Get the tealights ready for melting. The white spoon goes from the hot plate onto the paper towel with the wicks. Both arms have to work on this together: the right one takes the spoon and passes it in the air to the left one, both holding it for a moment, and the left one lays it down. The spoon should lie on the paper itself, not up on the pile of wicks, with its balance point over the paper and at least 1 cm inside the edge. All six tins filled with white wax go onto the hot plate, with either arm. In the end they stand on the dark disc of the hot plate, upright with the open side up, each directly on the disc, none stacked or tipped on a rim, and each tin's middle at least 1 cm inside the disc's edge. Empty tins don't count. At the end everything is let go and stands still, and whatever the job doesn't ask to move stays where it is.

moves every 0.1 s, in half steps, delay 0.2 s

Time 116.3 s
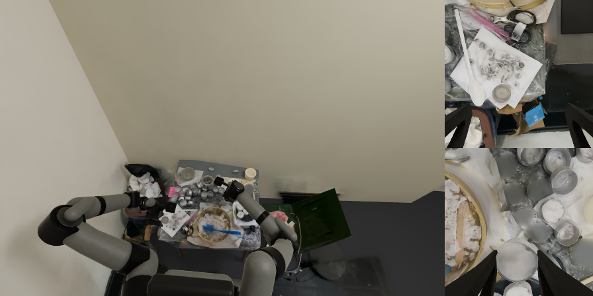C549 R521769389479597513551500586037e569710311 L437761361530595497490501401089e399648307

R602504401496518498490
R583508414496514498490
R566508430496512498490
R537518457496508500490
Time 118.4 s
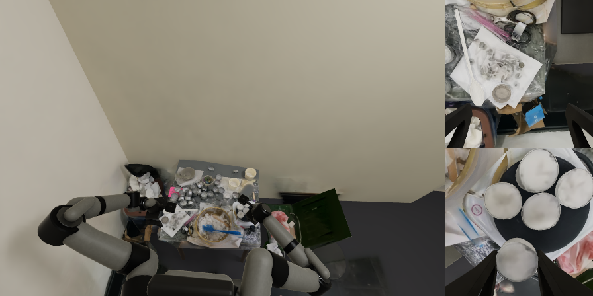C549 R545775369481597515563501577037e586713289 L437761361530595497490501401089e399648307

R497518512
R497514512
R501506510
R502502506
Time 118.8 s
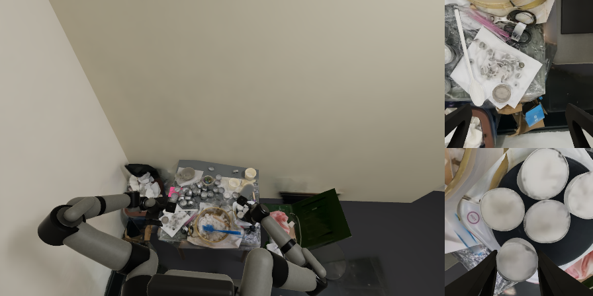C549 R544779370480597514563502577037e585715289 L437761361530595497490501401089e399648307

R502500504502500498514e502490506
R502500504502500498508e502490506
R500498502500500500505
hold
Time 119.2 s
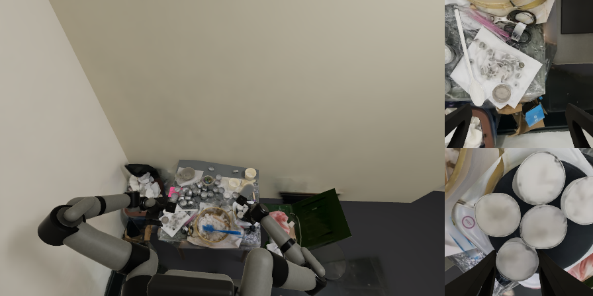C549 R544779371481597515563500577046e584715290 L437761361530595497490501401089e399648307

hold
hold
hold
hold
hold
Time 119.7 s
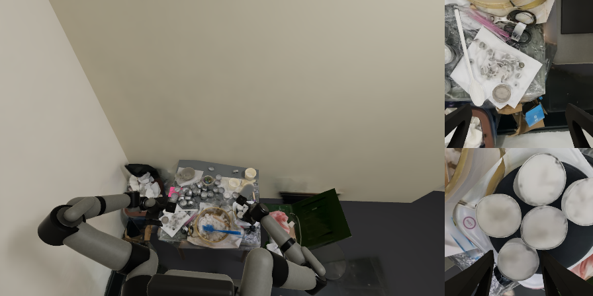C549 R544779371481597515563501577045e585714290 L437761361530595497490501401089e399648307

R504486500
R508474497
R502464502
R493456510
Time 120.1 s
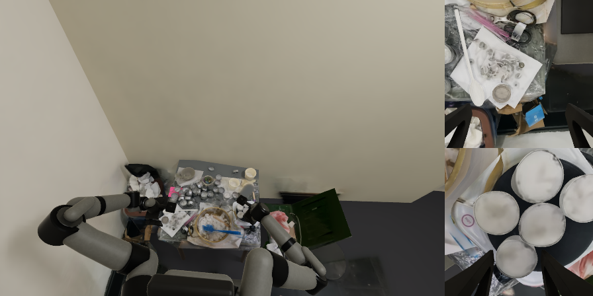C549 R545778371481597515563500577045e585713291 L437761361530595497490501401089e399648307

R468472536500496500509
R450490559500492500509
R427500587500488502506
R419494605502486502500
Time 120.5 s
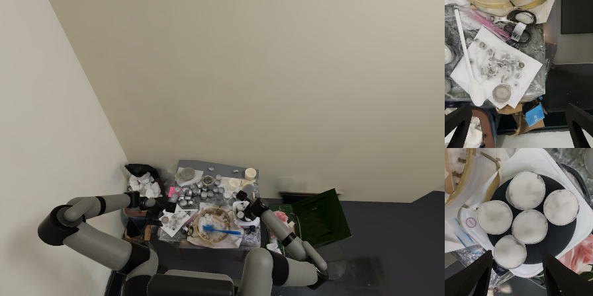C549 R541773376482597514562501578053e582709298 L437761361530595497490501401089e399648307

R411488614504484502500
R407488610504484504500
R414494596502486504500
R421496583502488502500
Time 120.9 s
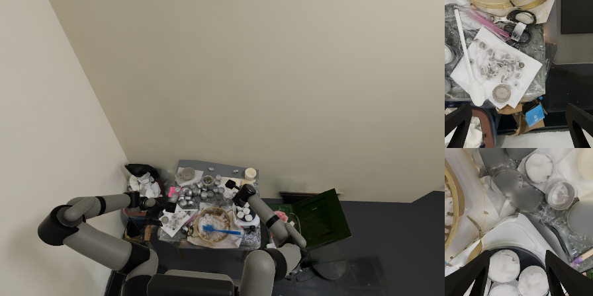C549 R528774397480597512555501584053e568708314 L437761361530595497490501401089e399648307

R440516556500490500500
R454534535500494502500
R475548514
R492554503
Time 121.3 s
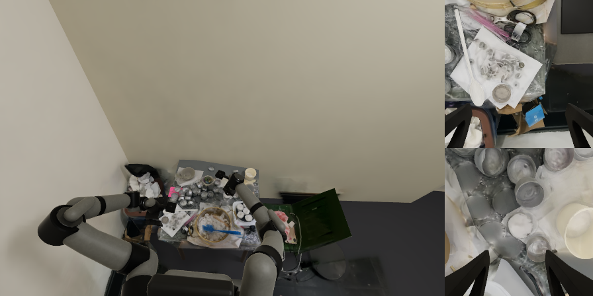C549 R516777409479597511549500587053e553707324 L437761361530595497490501401089e399648307

R496544498
R494532498
R492512501
R492502503
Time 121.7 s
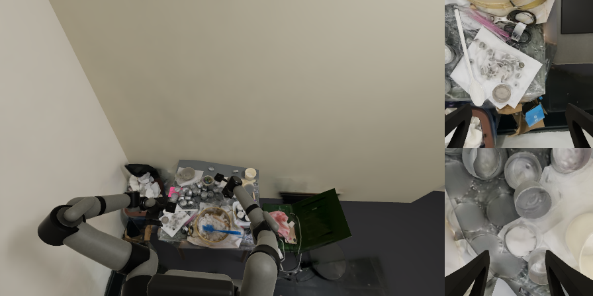C549 R516786409479597511550501587053e549709325 L437761361530595497490501401089e399648307

R496500502
R496500502
hold
hold
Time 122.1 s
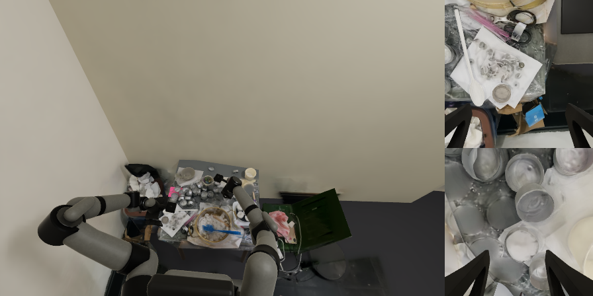C549 R516786410478597511550501587053e548710325 L437761361530595497490501401089e399648307

hold
hold
hold
hold
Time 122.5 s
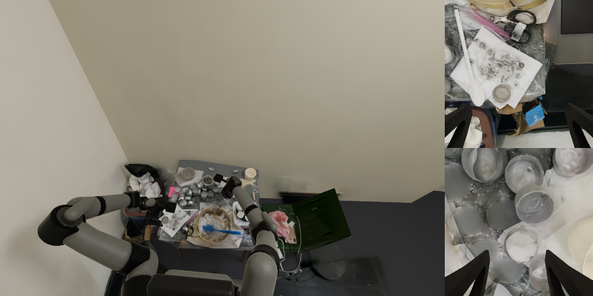C549 R516786410479597511549501587053e548710325 L437761361530595497490501401089e399648307

hold
R500510500
R500520502
R502530500
R500534500
R498528500
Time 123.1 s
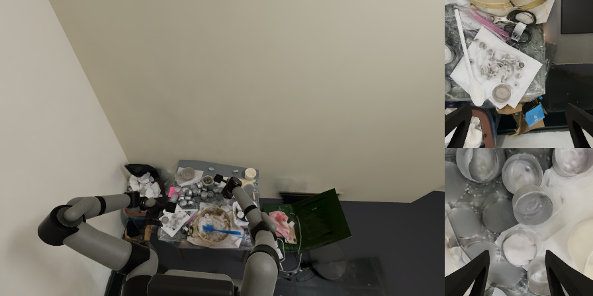C549 R516790410479597511549501587053e546711325 L437761361530595497490501401089e399648307

R496520498
R496512500
R500508500
R500504500500498500473
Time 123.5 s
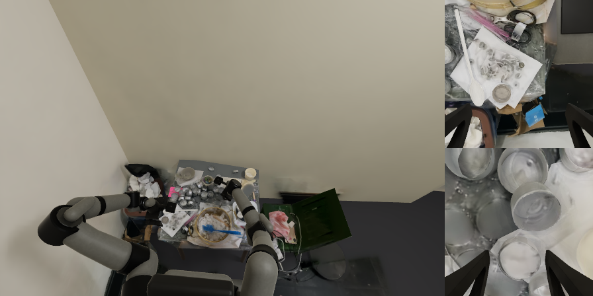C549 R516794410479597511549501587053e544712326 L437761361530595497490501401089e399648307

R500502500500498500473
R502500498500500500485
R502500498500500500489
R502502498498502500489
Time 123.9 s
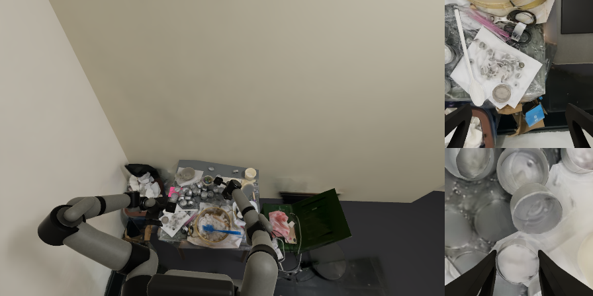C549 R516795410478597511549501587039e543712326 L437761361530595497490501401089e399648307

R502502498500502498489
hold
hold
R508488499
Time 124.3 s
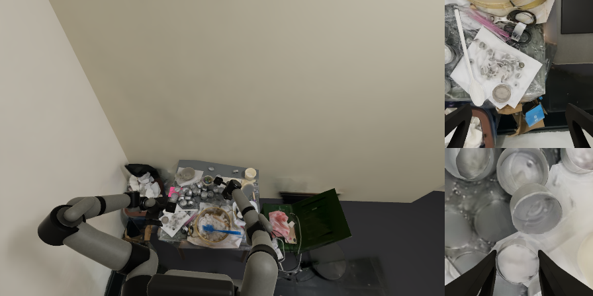C549 R516794411479597512549500587039e544712326 L437761361530595497490501401089e399648307

R514476499
R512454499
R504436502
R504410502500496502490
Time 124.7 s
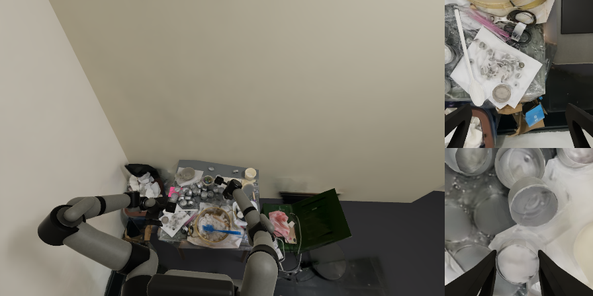C549 R518791410480597512550500587039e547711325 L437761361530595497490501401089e399648307

R510394497
R546416475500484498490
R573444455500472498490
R606480429498462498490
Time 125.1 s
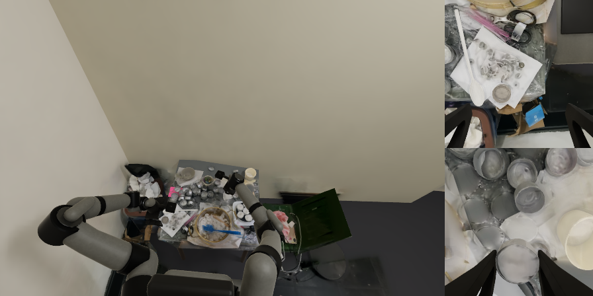C549 R519772409478597511544500590039e558705322 L437761361530595497490501401089e399648307

R625494418498456498490
R627500414498454498490
R619500414498456498490
R598498428498464498490
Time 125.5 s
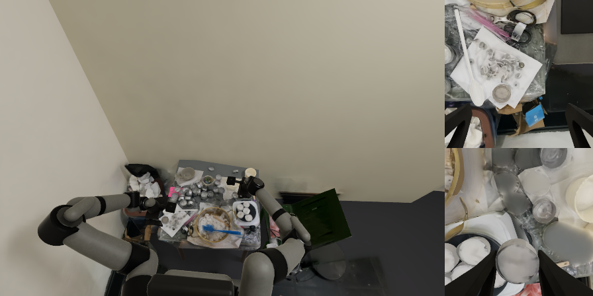C549 R539769395476597504514499599039e577698310 L437761361530595497490501401089e399648307

R580494443498470498490
R540504463500480500490
R511518477500488500490
R489526487498494502490
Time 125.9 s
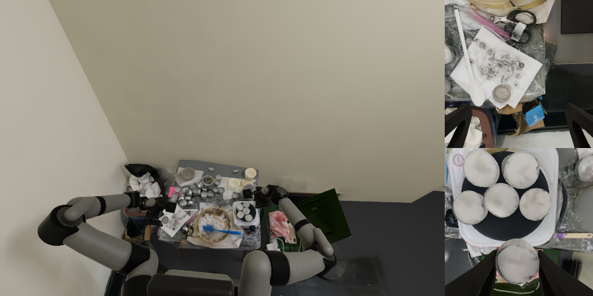C549 R556769383477597498493500600039e587692300 L437761361530595497490501401089e399648307

R484524495
R486514501
R492508501
hold
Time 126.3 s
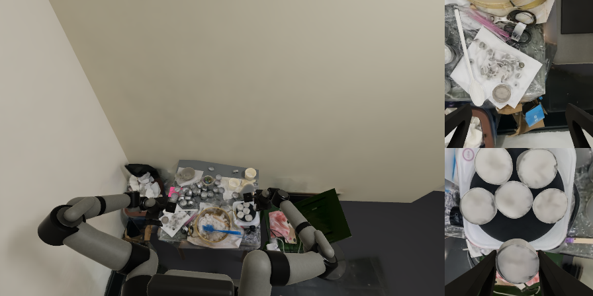C549 R553772382475597497491501600039e587693299 L437761361530595497490501401089e399648307

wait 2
R494510498
R490518495
R486526493
R484526495
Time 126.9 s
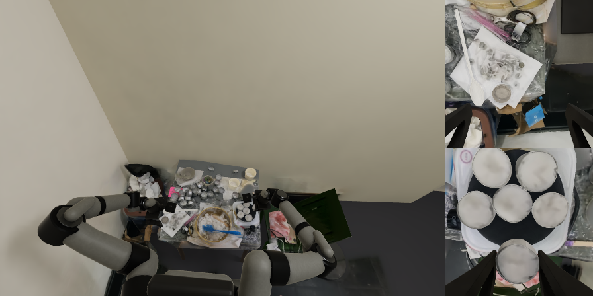C549 R553774382476597498490500600039e587694299 L437761361530595497490501401089e399648307

R486520499
R490518499
R496512498
R498506498
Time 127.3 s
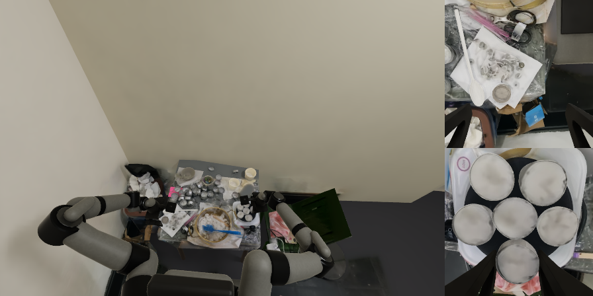C549 R550778381475597497490500599039e586696300 L437761361530595497490501401089e399648307

R500502500502500500514
R500502502502500500509
R500502498500500500506
hold
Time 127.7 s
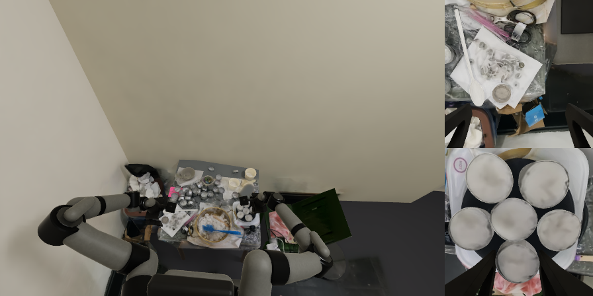C549 R550779381475597498490500600048e586697300 L437761361530595497490501401089e399648307

hold
hold
R506486500
R510470499
R508442501501500492500
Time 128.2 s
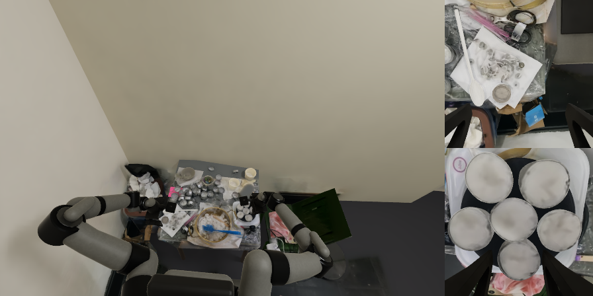C549 R550779381475597498490500600047e586696300 L437761361530595497490501401089e399648307

R500420506501500486500
R495426510503498486540
R499450508503500488540
R504482500501500492529
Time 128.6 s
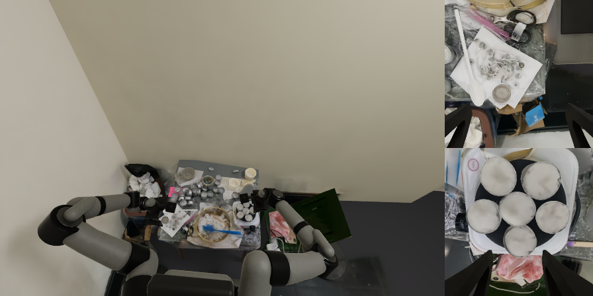C549 R550766382482598499490500599060e587691299 L437761361530595497490501401089e399648307

R504496498500500496510
hold
hold
hold
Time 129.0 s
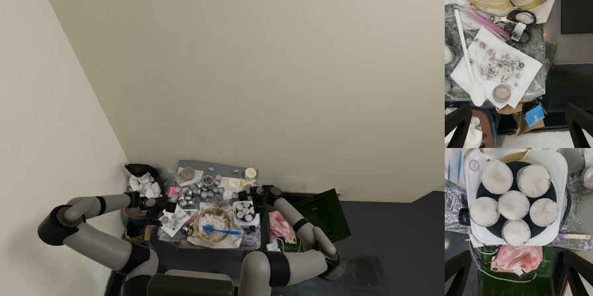C549 R551765381485599499491500600089e587689300 L437761361530595497490501401089e399648307

hold
hold
hold
hold
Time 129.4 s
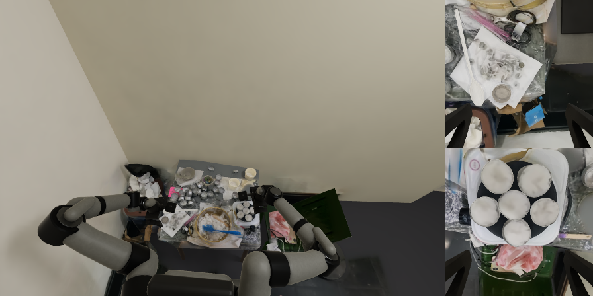C549 R551765381486599499490500600089e587689300 L437761361530595497490501401089e399648307

hold
hold
hold
hold
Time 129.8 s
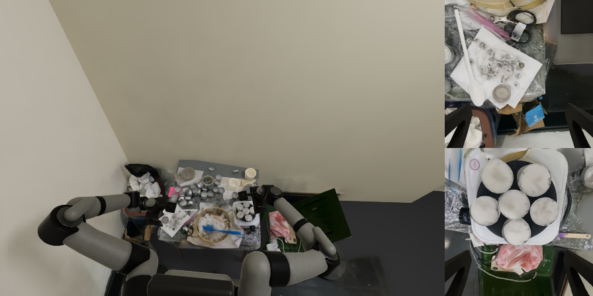C549 R551764381486599499490500600089e587688300 L437761361530595497490501401089e399648307

hold
hold
hold
hold
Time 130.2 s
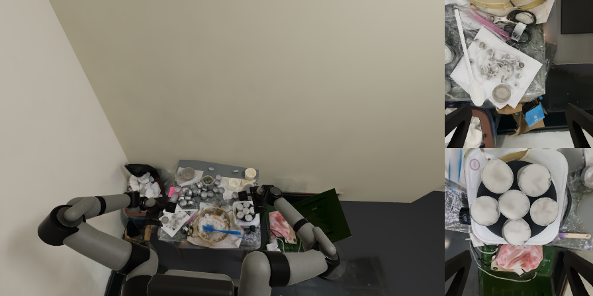C549 R551764381486599499490500600089e587688300 L437761361530595497490501401089e399648307

done
